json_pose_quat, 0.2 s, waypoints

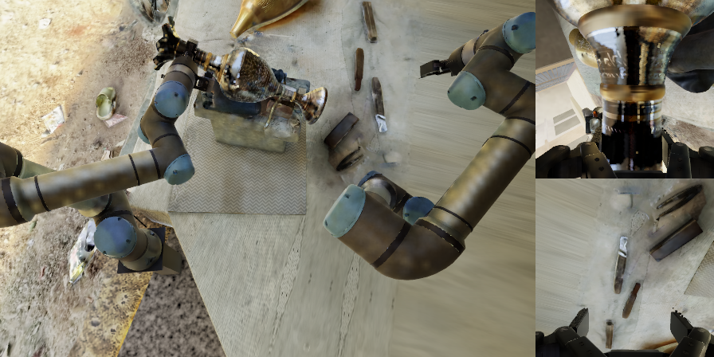R 372 -529 439, 49 0 -87, -1 100 -1, 88. L 509 206 440, 91 -2 -40, -36 43 -83, 58. Camera -247 4 1142, 41 -1 -91, -7 -100 -2
{"right": {"position": [0.372, -0.529, 0.439], "rotation": [0.251, -0.006, 0.968, -0.003], "gripper": 0.088}, "left": {"position": [0.509, 0.206, 0.440], "rotation": [0.456, -0.442, 0.711, -0.301], "gripper": 0.058}}

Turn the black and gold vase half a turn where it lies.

{"left": {"position": [0.509, 0.206, 0.442], "rotation": [0.490, -0.409, 0.683, -0.356], "gripper": 0.018}}
